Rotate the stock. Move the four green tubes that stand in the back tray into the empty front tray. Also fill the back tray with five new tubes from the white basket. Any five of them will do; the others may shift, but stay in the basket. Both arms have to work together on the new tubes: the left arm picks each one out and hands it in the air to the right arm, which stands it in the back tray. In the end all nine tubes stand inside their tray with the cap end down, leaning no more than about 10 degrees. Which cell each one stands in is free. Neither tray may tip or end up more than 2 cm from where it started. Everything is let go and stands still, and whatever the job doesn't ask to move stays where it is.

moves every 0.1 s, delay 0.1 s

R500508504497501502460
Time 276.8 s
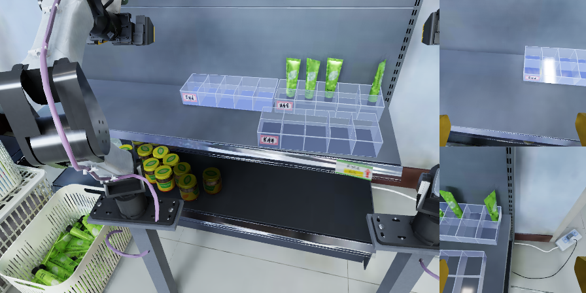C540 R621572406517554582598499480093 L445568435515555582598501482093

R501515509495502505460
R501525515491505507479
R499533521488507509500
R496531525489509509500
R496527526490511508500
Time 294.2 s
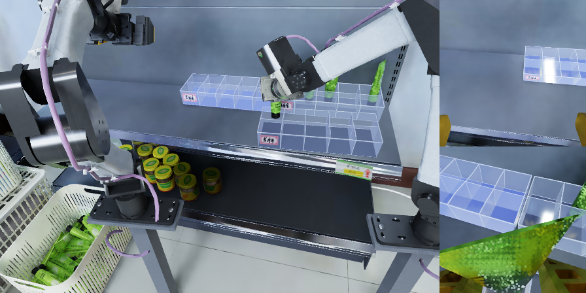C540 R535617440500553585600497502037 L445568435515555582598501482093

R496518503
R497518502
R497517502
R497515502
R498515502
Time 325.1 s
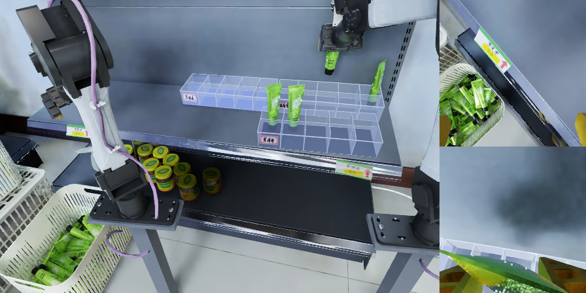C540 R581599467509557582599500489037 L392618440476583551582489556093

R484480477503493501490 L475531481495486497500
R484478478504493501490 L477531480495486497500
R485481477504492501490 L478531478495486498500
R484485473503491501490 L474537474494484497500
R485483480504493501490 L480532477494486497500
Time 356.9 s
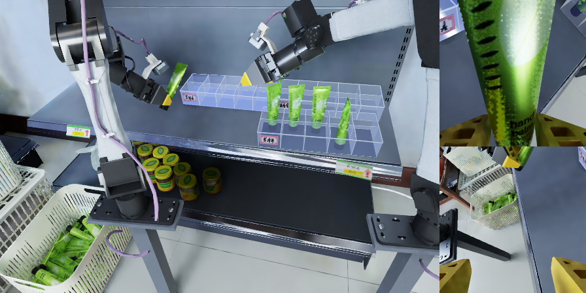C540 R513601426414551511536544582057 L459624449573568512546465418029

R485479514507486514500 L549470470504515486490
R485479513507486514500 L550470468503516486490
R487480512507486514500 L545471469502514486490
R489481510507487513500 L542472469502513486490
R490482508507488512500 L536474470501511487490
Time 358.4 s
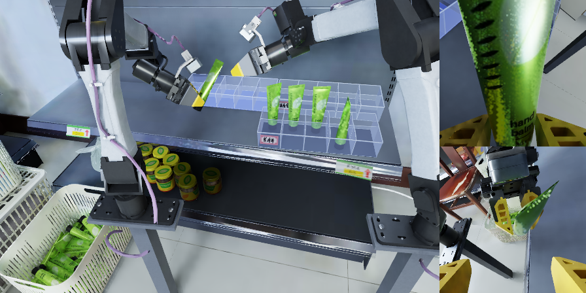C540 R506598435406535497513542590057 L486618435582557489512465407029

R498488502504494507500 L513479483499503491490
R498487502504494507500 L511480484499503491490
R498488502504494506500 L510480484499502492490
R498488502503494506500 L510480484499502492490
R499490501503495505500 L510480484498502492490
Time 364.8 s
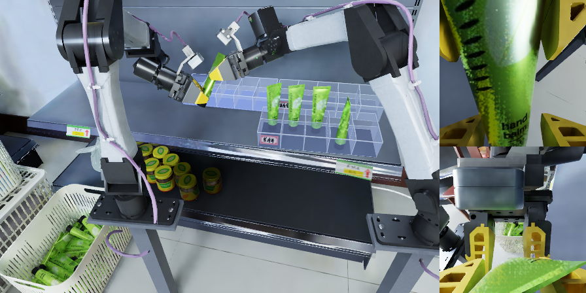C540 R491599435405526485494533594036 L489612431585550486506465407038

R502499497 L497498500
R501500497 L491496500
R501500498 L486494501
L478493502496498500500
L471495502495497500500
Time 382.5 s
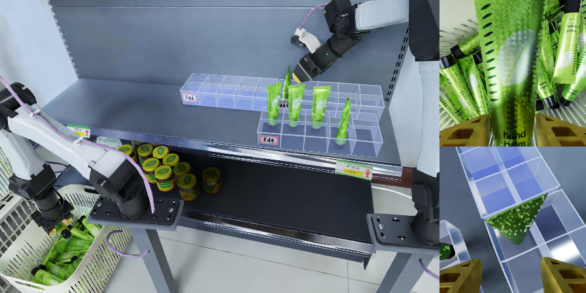C540 R555617457447574542564502577041 L360703400481597513567503574031

R489482504502501503500 L514471538517519497490
R489483504502500503500 L515477530514516497490
R487483503502500503500 L518475529515517496490
R486482503501500503500 L521472528516517496490
R485480502501500503500 L523465528518518496490
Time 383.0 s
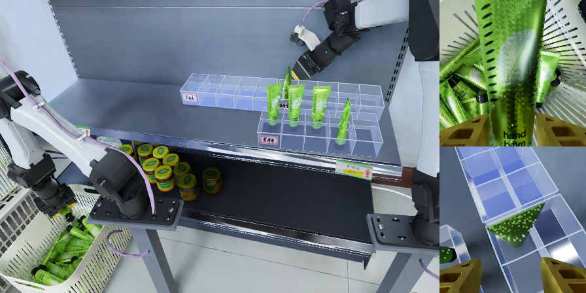C540 R554615458447573543564502576041 L364694410488594531578490562031

R484480503502500503500 L520458528520518497490
R484482502501500504500 L515454527521518500490
R483482502501501504500 L512451526521517501490
R486483502501501503500 L509464519516513501490
R485483502501501503500 L507464518516512503490
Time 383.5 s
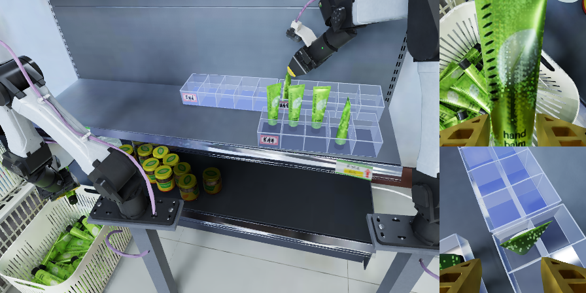C540 R551612458446572543564503576041 L369680418496587549586478546031

R485482502501500503500 L507462517516513504490
R487483503502500503500 L507467514513511504490
R485483503502501504500 L503461516515511506490
R484484502501501504500 L502457517515512508490
R480482503502501504500 L504454518516513509490
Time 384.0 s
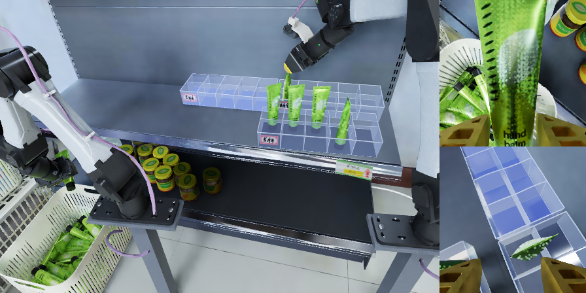C540 R548609458444571543565504576041 L371668423498580560591476535031

R478479504502500505500 L504451520516513510490
R477479505502500505500 L505451521516514511490
R477481505502501505500 L508453522516514511490
R477486504501501505500 L511452524516515512490
R476489503500501505500 L512451524515515513490
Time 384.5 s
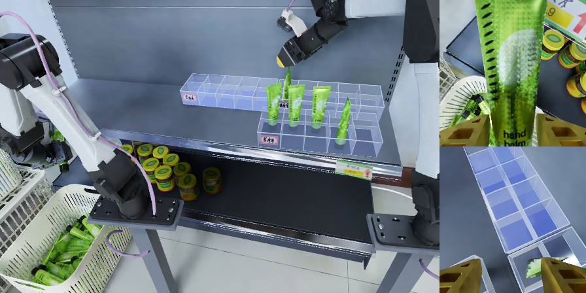C540 R542604459442568544564506576041 L371652428496570571596483522031

R479490505501501504500 L509458521514513513490
R479489506501501504500 L510458523514513514490
R479492507501501504500 L512458524514513514490
R478493507501501504500 L513454527515513516490
R475495507501501505500 L516453531516514518490
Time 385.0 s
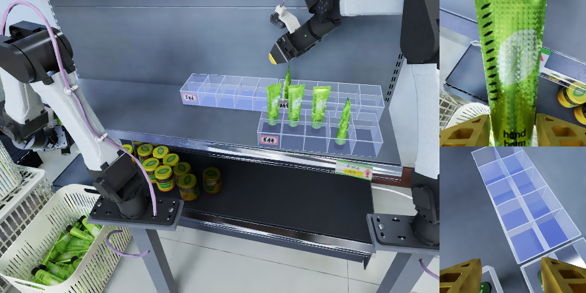C540 R536601458439567543564508577041 L377640435498562578599492509031

R474496507501501505500 L520456533516515518490
R475494509502501505500 L520463531515514515490
R473492510503501506500 L522467531515514514490
R471490510504501506500 L524468531515513514490
R473490510504501506500 L523470528514512513490
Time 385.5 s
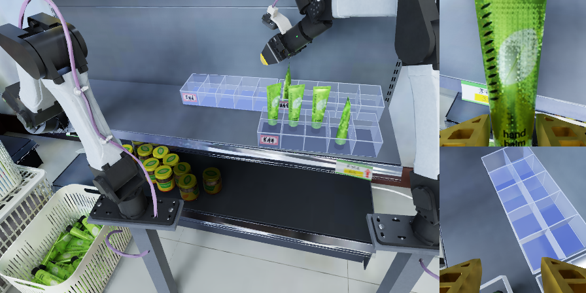C540 R530601456437566541563512577041 L386630445502554584600504495031

R471490510504501506500 L525470529514511511490
R470489510503501507500 L526471529515511510490
R474490510503501506500 L522474525514509509490
R472490509503501506500 L526475524514509508490
R470491507503501507500 L528475524514508508490
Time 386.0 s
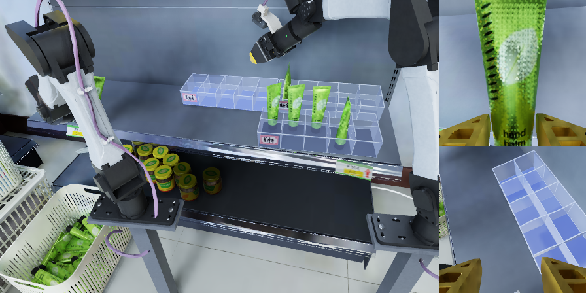C540 R523599456434563541562515577041 L399626453511548587598512482031

R472491508504501507500 L524476521513507507490
R471492507503501507500 L526478520513507506490
R470491507503501507500 L526481519512506506490
R473492508503501507500 L524482517512506505490
R471492506503501507500 L528483516512506505490
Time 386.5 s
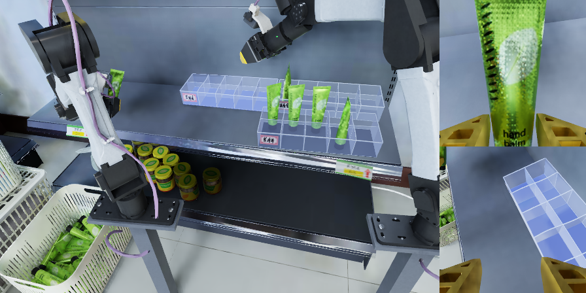C540 R515598454431560539561519577041 L413625459521542588595514471031

R470491506504501507500 L528482515512506504490
R472491506504501507500 L526484513511505503490
R471492506504501507500 L529483512512506502490
R471492506504501508500 L530484510512506502490
R473493507504502507500 L529485508511506502490
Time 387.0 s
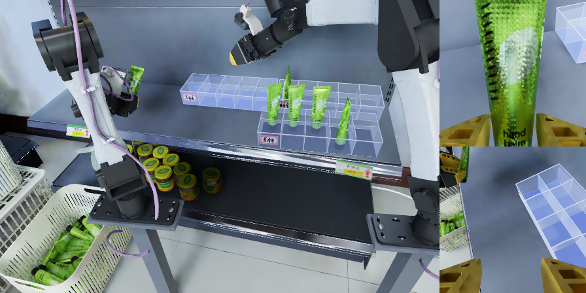C540 R508598452428557538559522578041 L427625461531538587591514462031

R473494506503502507500 L531486506511507501490
R473496505503501507500 L532486504511507500490
R474496506503502507500 L531486503511506500490
R475497505503502507500 L534485501511508499490
R475497504503501507500 L534484500512508499490
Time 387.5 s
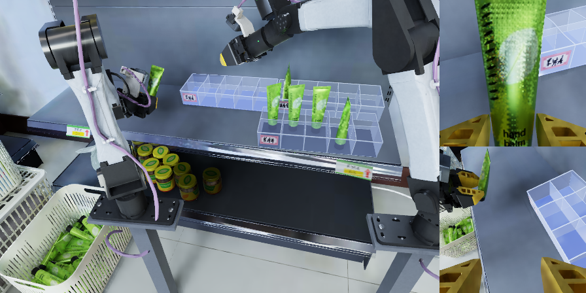C540 R501597451424554537557526578041 L443626460542535584587512452031

R476498504503501507500 L532483500512508498490
R477501504503501506500 L534479498513509498490
R478503504502501506500 L535475497514510498490
R480504503502502505500 L534473496515510498490
R482505503502502505500 L533470496516510498490
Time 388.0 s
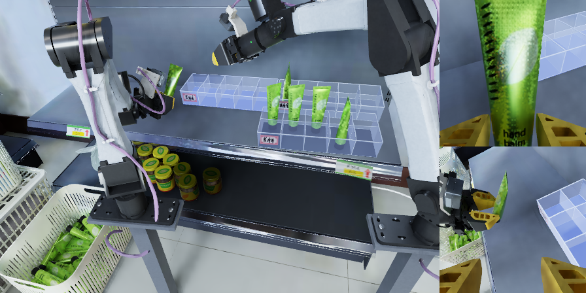C540 R496596450422550537555528579041 L458624457554529579580511442031

R484506503502502504500 L529468496516510497490
R485507503502502504500 L525468497516509497490
R487507504501502503500 L521469497515508498490
R488507505501502503500 L516471497514507498490
R488507505501502503500 L514473497514506498490
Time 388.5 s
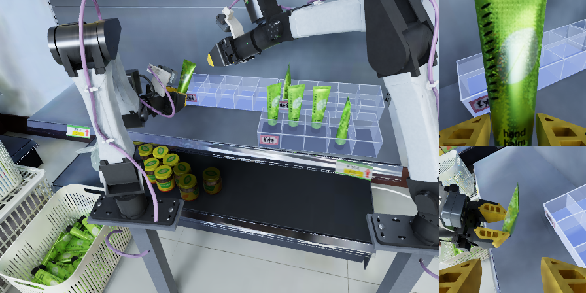C540 R493595449420547537554530579041 L468620455562522575575512435031

R488507505502502503500 L513474497513506498490
R487507504502501502500 L513474497513506499490
R488507503502501502500 L512476497512506499490
R488508503 L511476497512506499490
R488507503502501502500 L511476497512506499490
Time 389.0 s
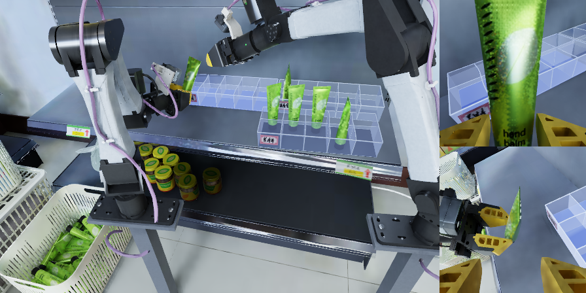C540 R492595448420547537554530579041 L472618454566519573572514432031

R488507504501502502500 L510476497512505499490
R489507504501502502500 L507478497512504499490
R490508505501502502500 L505479498511503499490
R491507505502502502500 L503480499510503499490
R491507505502502502500 L503481500510503499490
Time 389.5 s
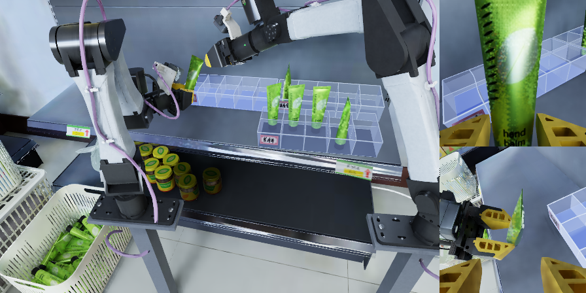C540 R491595448419546537553531579041 L474617453568517572570515430031

R491507505502502502500 L503481500510503499490
R492507505 L503481500510503499490
R496504504 L502483500509502500490
R499500503 L501486500507501500490
R501498503 L500490501505501500490
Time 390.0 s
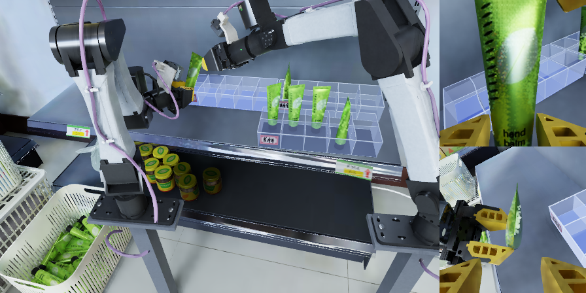C540 R489598449419545538553531579041 L475614453569513571569517430031

R501497502 L500493501504500500490
R501498500 L500497501
hold
L499502501
L499503501
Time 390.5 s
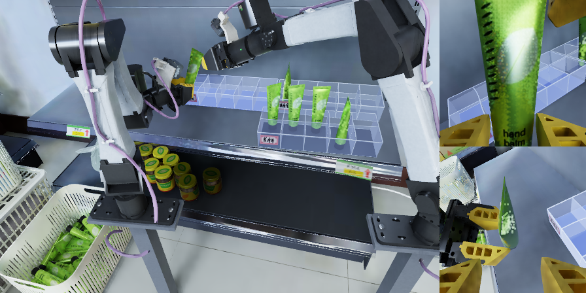C540 R489598449419544539554530579041 L475611453570509571568521430031

L499503501
L499503501
L499503501
L499503501
L499503501
L499503501
R488500504502499499500 L499503501
R479501508503498499500 L499503501
R473501511504498499500 L499503501
R474507509503498498500 L499502500
R479510507501499497500 L500502500
R484510507 L500502500
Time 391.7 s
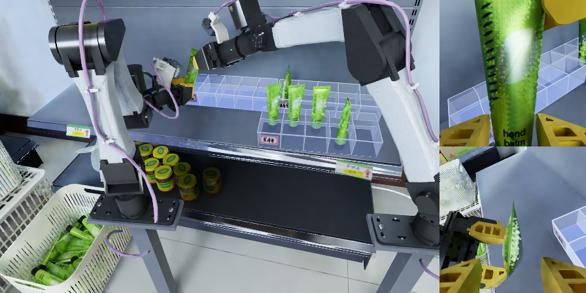C540 R481598452418542538552528581041 L475611453570509571568521430031

R487508507 L500502500
R490507505 L500502500
R490507504 L500502500
R490507503 L500502500
R489508503 L500502500
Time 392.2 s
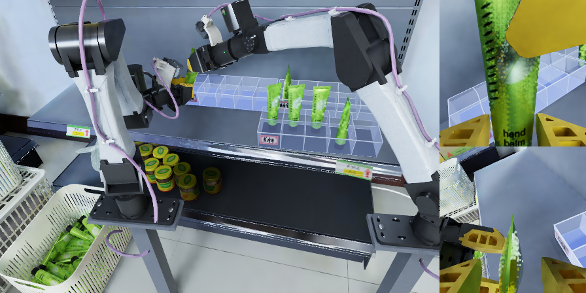C540 R478600454418542539552528581041 L475611453570509571568521430031

R490508503 L500502500
R492506502 L500502500
R495505501 L500502500
R496503500
R497503500
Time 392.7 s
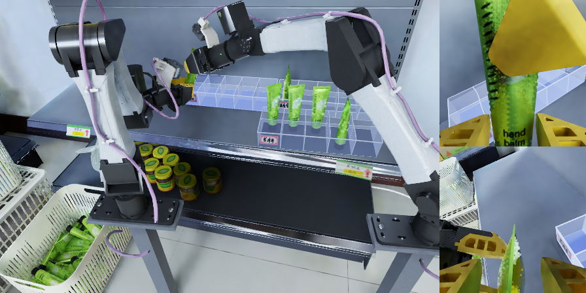C540 R476601455418543539552527581041 L475612453570509571568521430031

R496502500
R496502500
R497503500
R499504499
R500504500
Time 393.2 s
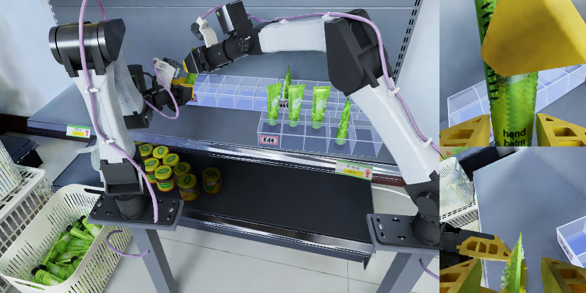C540 R475601455418543539553527581041 L475612453570509571568521430031

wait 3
R500498500
R500498500
R500498500
hold
R500498500
hold
hold
R500498500501500501460
